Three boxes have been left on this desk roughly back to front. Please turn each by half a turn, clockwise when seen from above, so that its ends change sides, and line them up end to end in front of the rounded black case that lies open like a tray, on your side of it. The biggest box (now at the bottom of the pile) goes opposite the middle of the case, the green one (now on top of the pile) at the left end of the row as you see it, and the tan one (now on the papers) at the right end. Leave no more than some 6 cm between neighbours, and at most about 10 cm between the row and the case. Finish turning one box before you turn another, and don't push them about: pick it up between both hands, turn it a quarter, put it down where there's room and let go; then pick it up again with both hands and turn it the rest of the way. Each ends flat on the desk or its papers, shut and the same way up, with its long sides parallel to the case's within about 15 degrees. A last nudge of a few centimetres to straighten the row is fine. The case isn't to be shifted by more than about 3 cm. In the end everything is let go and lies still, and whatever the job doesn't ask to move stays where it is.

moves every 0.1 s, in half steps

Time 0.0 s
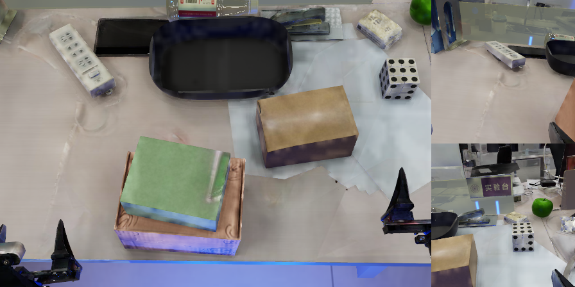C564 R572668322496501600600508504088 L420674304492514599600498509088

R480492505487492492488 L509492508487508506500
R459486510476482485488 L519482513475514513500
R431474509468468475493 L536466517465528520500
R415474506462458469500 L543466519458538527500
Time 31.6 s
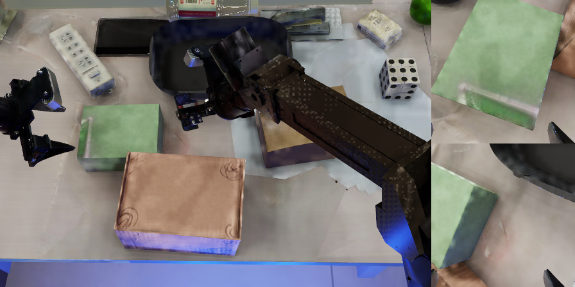C564 R486687359444580523577540549077 L427686352563575521538494408087

R627474507539432491500 L650444500471450482500
R621482503535434492500 L652458499468452486500
R618492498532438493500 L652474499468454486500
R617496496530440494500 L649478498468454488500
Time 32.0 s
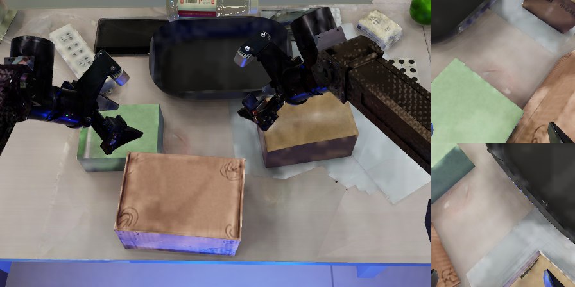C564 R510683361441578519554521581077 L456680352559576525561477425087

R615500497528442495500 L649482498472454486500
R613502497524442496500 L649484498475454488500
R611504498520444497500 L649486498477454487500
R608508499519444500500 L645486497477454487500
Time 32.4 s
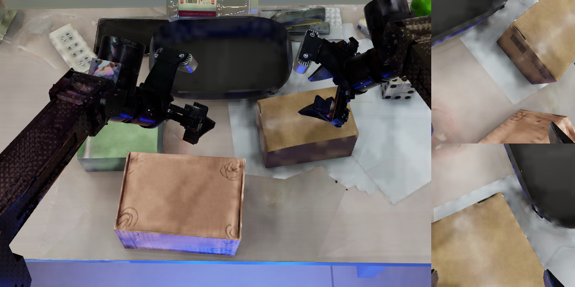C564 R534682364439578513526505596077 L485679352555578530578465448087

R595514495513448502500 L630490498479458488500
R587512494510452503500 L617492496480462490500
R572508494506456504500 L600494496482466491500
R561506492504460507500 L587496496485470494500
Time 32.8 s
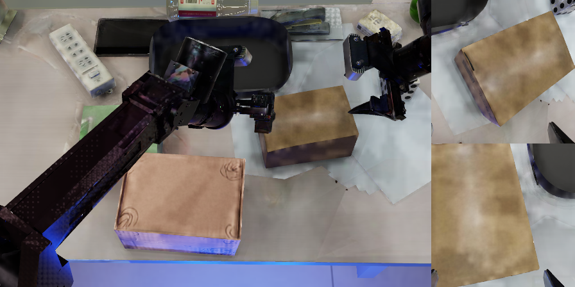C564 R552683366438578502499496600077 L507678352551579535586458471087

R547504490501468508500 L570498493486476496500
R539502489498472507500 L556500491487482498500
R518502490496484508500 L531500492489490499500
R502504487494492506500 L510502492493496498500
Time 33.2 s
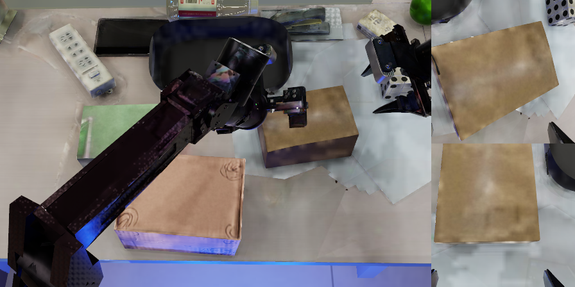C564 R559684366437577496485493599077 L517677352547580536588456483087

R492502490495498504500 L502502493
R493502492495500504500 L501500496
R494502494495500504500 L502498495
R494500494495500504500 L502496495
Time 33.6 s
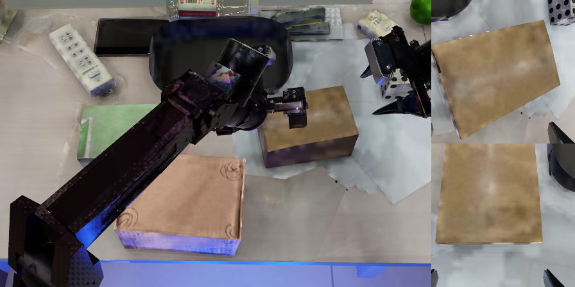C564 R559684365437577495484493599077 L516678352547581536588456484087

R494498494495500504500 L502496495
R494498494495500504500 L502496495
R494500494495500504500 L502496495
R496500493493500504500 L502496495
R496500493493500504500 L502496495
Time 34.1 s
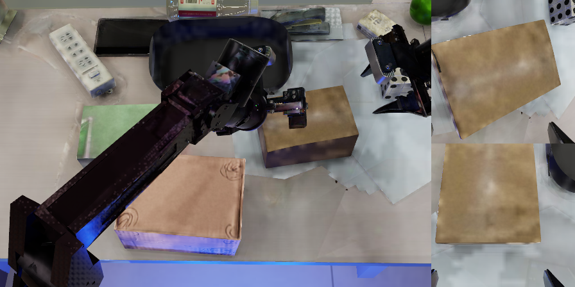C564 R559683365437577495484493598077 L516678351547581536588456484087

R493502492493500504500 L503496497
R493504492493500504500 L503496497
R496504493495500504500 L501496497
R496504493495500504500 L501496497
